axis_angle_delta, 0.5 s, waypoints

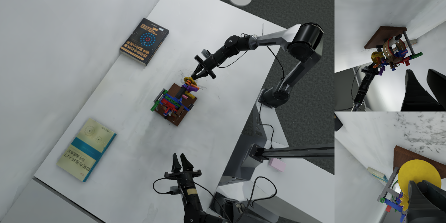R 397 -169 95, 41 68 -60, -87 11 -47, 13. L 281 217 177, 60 -65 -47, 80 49 36, 27. Camera 321 237 876, 13 -22 -97, -87 -49 0

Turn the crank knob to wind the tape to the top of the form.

right position: -2.7 1.9 -0.6; rotation: 0.10 0.14 0.98 6.7; gripper: 0.0
left position: 0.0 0.0 0.0; rotation: 0.11 0.28 0.95 0.1; gripper: 2.6
